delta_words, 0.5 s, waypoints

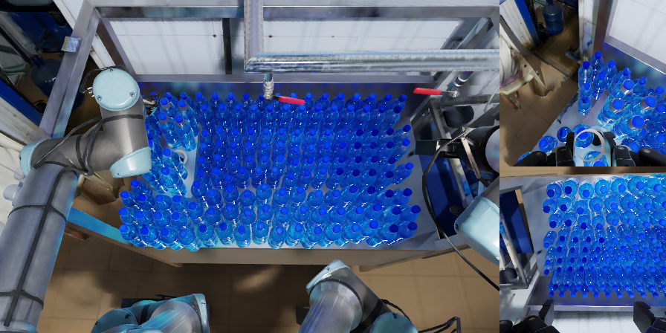R 385 546 283, 3 88 48, -100 2 4, 88. L -324 706 454, -26 90 36, 81 0 58, 35. Camera 1064, -1 91 41, 100 1 0

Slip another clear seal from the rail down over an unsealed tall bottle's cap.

L left 21 down 124 away 17 ccw 11 close 35
